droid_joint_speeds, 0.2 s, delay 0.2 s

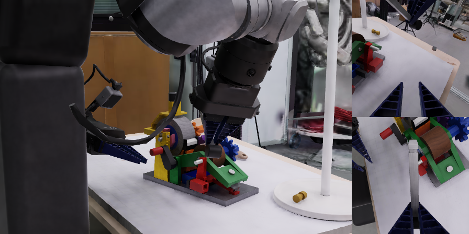R joints -9 -46 23 -118 -65 77 -129, 233 -133 143, -3 54 -84, 96 -21 -17, 10. L joints 28 18 -31 -88 -53 -37 40, 138 -23 95, 52 -82 -23, -79 -57 25, 25. Camera -261 -909 385, 47 86 -21, 88 -48 0

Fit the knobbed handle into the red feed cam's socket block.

[-0.08, -0.01, 0.15, 0.07, 0.20, 0.01, -0.15, 1.00, 0.00, -0.01, 0.00, 0.00, 0.01, -0.01, 0.01, 0.75]
